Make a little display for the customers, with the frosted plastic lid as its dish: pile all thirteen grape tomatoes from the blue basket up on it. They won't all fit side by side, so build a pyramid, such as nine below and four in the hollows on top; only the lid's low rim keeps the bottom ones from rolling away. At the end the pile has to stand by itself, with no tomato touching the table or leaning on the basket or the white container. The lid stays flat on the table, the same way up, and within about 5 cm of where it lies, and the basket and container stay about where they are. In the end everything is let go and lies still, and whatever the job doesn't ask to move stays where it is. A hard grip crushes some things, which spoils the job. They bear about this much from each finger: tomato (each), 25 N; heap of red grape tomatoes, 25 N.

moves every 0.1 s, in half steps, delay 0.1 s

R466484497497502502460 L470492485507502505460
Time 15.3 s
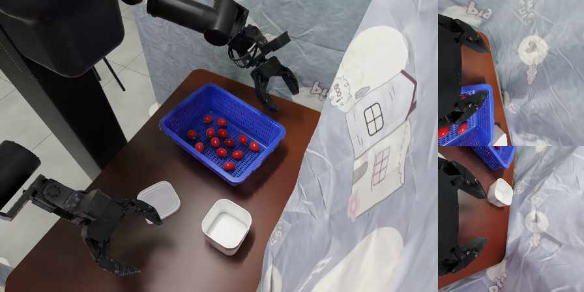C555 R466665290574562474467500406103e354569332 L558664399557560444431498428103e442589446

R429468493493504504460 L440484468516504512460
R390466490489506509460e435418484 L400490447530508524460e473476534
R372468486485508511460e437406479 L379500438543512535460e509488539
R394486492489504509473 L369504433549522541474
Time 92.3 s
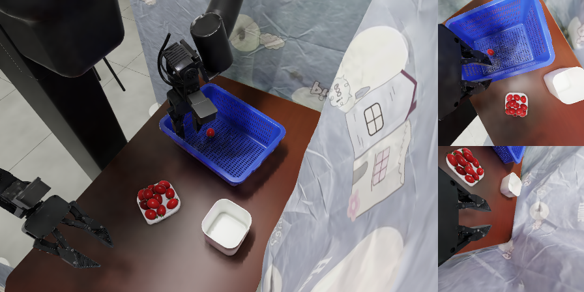C555 R438657286568563463461488409040e342552327 L480669380498600498412498452039e509574451

L579568597502544496500
L549572562502530496500
L527564535503516498500
L505536509500508500500
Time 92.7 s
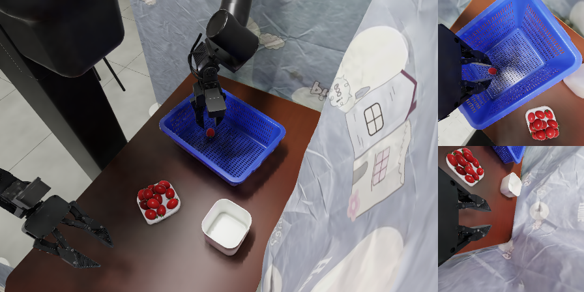C555 R438657286568563463461488409040e342552327 L492682397500600499403500478039e513567456

L504510502e493508500
hold
hold
hold
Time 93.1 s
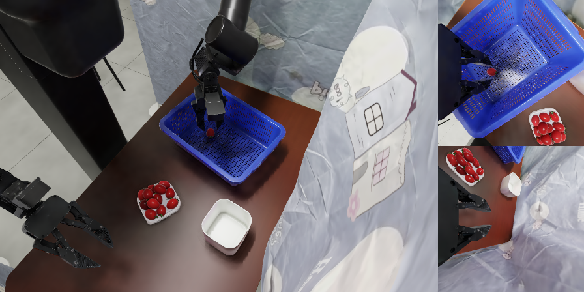C555 R438657286568563463461488409040e342552327 L493685397500600499402500480039e512568456

hold
hold
L504528500
L506558503503500501500
L499560505504500502494
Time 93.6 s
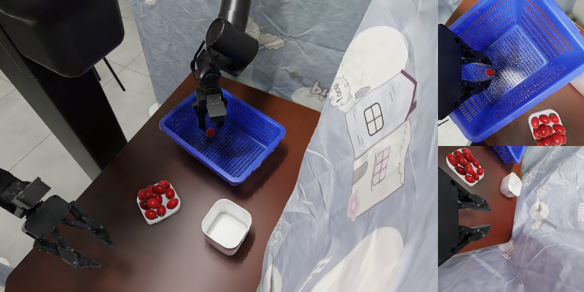C555 R438657286568563463461488409040e342552327 L495690397500600499402500480039e512570454

L492548502501500502494
L494528501500500500489
L493514504503500501489
L496504500500500500490
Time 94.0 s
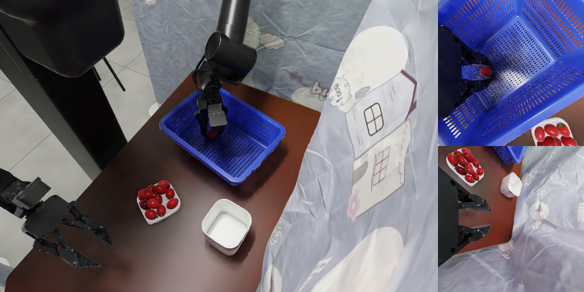C555 R438657286568563463461488409040e342552327 L494696397500600500402500480031e511572452

L498500501500500500494
L495464499
L493430495
L494398466497484499500
